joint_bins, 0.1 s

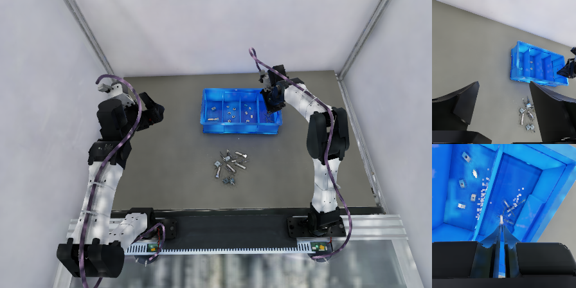R joints 14 123 102 -42 -1 -4, 481 -182 75, 42 14 -89, 31 -95 0, 4. L joints -2 56 59 -25 7 -23, 332 267 300, 92 -14 -37, 2 -92 39, 84. Camera -149 21 952, 47 3 -88, -1 -100 -4

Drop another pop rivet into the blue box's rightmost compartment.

128 128 127 129 128 128 50 128 128 128 128 128 128 255
